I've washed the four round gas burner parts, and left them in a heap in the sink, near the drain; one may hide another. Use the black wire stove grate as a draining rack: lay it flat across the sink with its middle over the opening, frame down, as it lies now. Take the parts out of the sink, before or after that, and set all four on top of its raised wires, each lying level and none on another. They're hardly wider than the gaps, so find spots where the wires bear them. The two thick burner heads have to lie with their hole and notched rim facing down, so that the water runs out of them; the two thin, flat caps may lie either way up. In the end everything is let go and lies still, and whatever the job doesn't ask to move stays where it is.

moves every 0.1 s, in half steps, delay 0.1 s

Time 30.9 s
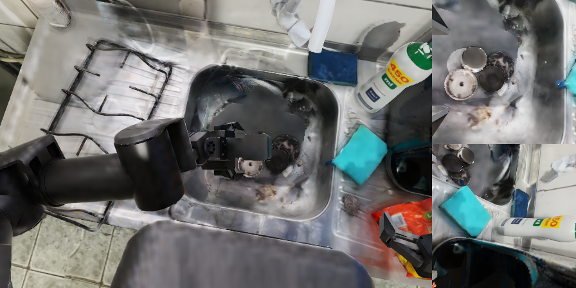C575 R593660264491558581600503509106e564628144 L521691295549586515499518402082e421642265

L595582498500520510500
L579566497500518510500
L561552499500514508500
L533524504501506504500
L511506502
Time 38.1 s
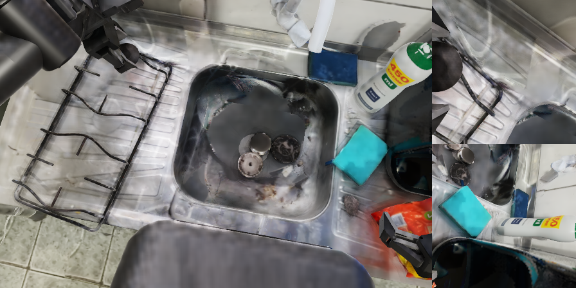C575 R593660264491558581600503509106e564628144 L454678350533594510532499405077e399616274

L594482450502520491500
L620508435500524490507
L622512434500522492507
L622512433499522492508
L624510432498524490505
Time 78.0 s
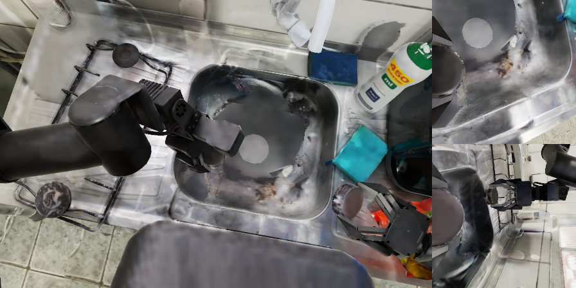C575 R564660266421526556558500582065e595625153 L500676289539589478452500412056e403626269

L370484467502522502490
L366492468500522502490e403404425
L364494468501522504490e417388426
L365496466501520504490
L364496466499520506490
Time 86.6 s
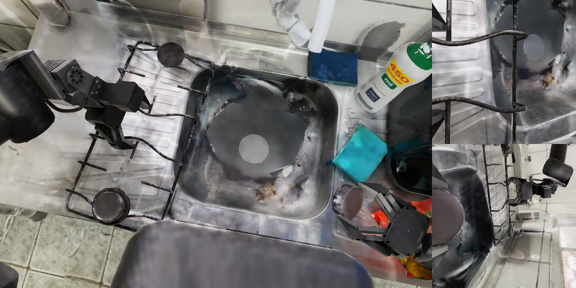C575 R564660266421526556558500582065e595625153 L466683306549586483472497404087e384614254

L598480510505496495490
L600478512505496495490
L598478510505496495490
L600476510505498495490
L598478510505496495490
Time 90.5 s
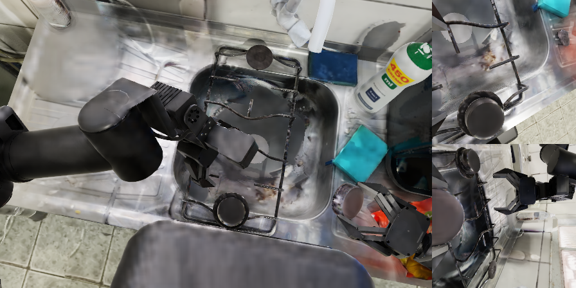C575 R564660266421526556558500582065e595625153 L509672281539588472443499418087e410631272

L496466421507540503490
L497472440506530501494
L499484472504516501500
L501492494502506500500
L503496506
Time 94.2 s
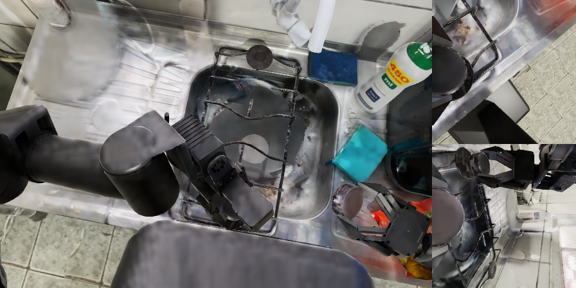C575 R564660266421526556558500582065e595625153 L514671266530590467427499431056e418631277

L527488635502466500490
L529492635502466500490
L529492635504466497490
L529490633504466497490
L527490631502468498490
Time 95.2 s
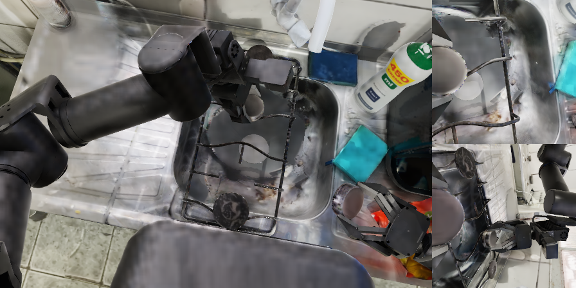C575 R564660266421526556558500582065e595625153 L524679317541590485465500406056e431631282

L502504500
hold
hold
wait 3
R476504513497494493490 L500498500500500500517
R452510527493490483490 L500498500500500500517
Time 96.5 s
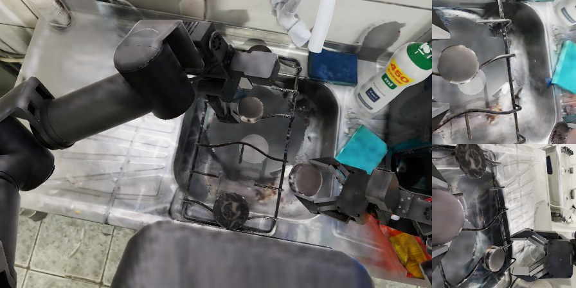C575 R544667278425556536543499590065e611628178 L516670316545588484467500406076e423630279

R397502568491470463490 L387458474495488487509
R394504573491470461490 L385460475497488484513
R386504576489470461490e431514749 L383460473497488484509
R415524559495476472490e440502670 L383462473495488487513
R450546536501486484490 L385464473495488487509
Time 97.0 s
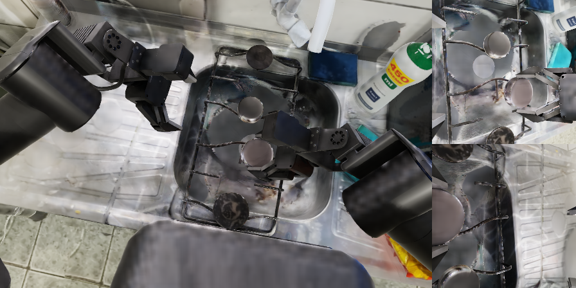C575 R521672292440579513522501597065e608637223 L489657309559579486475501403095e397627262

R483552509499496492490 L402474478496490491510
R492538500 L421484480495492495506e458480428
R498518500 L459494487498494498500e484498460
R498506498 L487502494
L499502496
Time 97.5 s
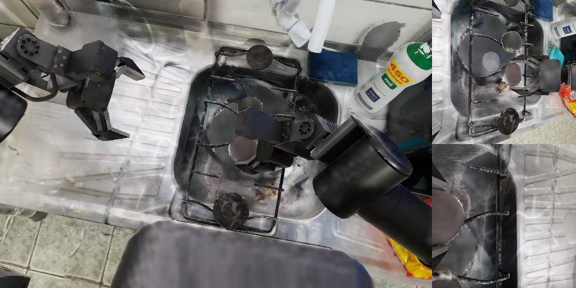C575 R517680294444582511519500598065e603638231 L471651305566574488482500402106e384621246

hold
hold
hold
R498500500500500500516
R500500500500500500516
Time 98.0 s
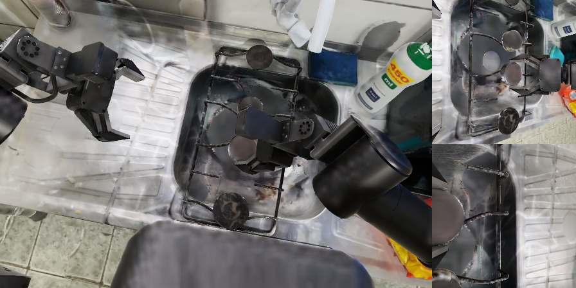C575 R517680294444582511519500598066e603638231 L471651305566574488482500402106e384621245

R500500500500500500512
hold
hold
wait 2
R517480495
R535458489
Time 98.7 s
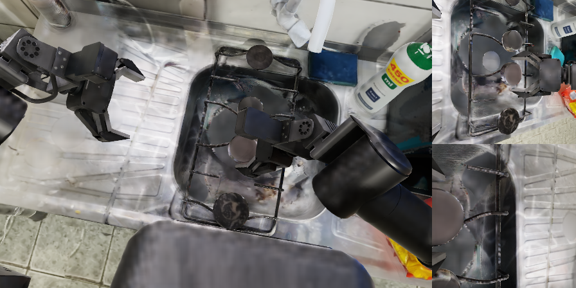C575 R517680294444582510518500598079e604637230 L471651305566575488482500402106e384621245

R565450476503512504506
R582454460505520507506
R595470442504524509510
R598476435502526510507
R599480431501528508511
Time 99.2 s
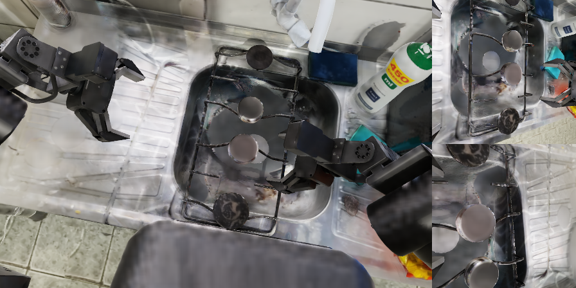C575 R535668285441578521531498595088e614632210 L471651305566575488482500402106e384621245

R599480431501530508508
R599484429500528508511
R601486428500528508507
R584490438500524508508
R568494449499522506505
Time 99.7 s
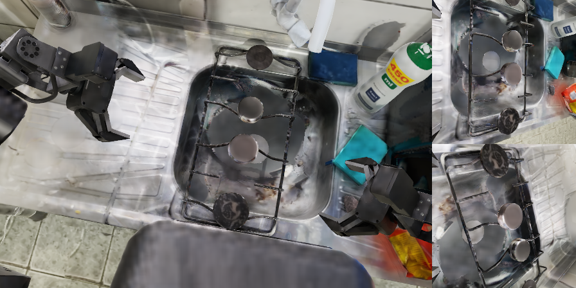C575 R558662270441571537552498585102e614623172 L471651305566575488482500402106e384621245

R535498471498512502500
R512502490
hold
hold
hold
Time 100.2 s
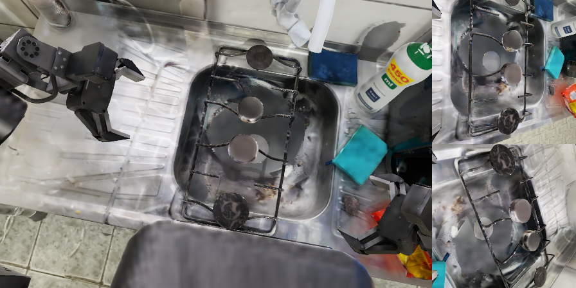C575 R564661266442571541558500581106e607620160 L471651305566575488482500402106e384621245

hold
hold
hold
hold
hold
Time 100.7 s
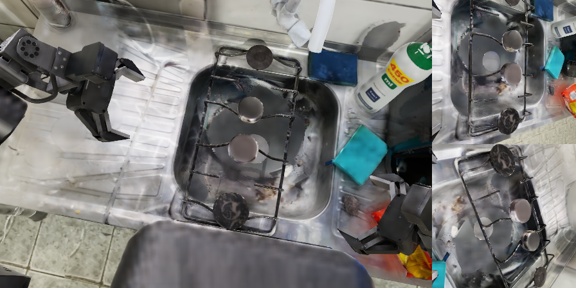C575 R564661266442571541558500581106e607620160 L471651305566575488482500402106e384621245

hold
hold
hold
hold
hold
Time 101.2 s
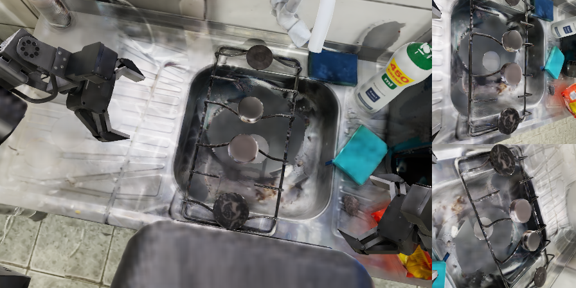C575 R564661266442571541558500581106e607620160 L471651305566575488482500402106e384621245

done
